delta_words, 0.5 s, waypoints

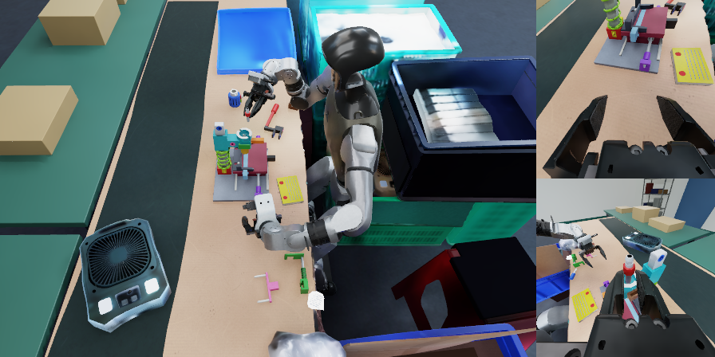R -55 716 801, -43 26 -86, -89 2 45, 14. L -28 876 549, -29 61 74, 95 11 28, 70. Camera 948, 0 79 61, 100 0 0

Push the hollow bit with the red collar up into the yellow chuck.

R right 22 down 14 away 7 ccw 1 close 14 L left 3 up 13 away 9 tipaway 4 tipright 4 open 1
